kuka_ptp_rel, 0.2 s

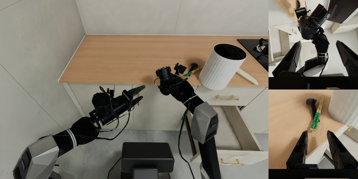R joints 28 127 -131 44 -69 38, 475 -245 248, 70 -66 -26, -69 -73 -1, 41. L joints -46 93 -72 -21 -6 -83, 291 -5 330, 61 -79 0, -11 -8 99, 74. Camera -64 20 753, 66 1 -75, 0 -100 -1

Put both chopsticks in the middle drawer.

R: PTP_REL {A1 -1.09, A2 0.49, A3 -0.91, A4 -1.16, A5 0.82, A6 -1.77}
R: GRIP(40.9)
L: GRIP(74.8)
